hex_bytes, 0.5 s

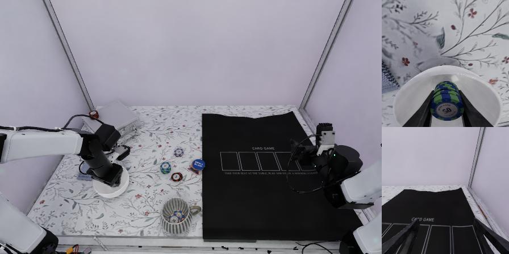R 409 552 522, -4 14 99, 100 2 4, 95. L -291 641 420, 4 99 12, 92 1 -39, 40. Camera 680, -1 67 74, 100 2 0

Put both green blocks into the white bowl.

8008008008008008000007EF7FD85B800800800B23
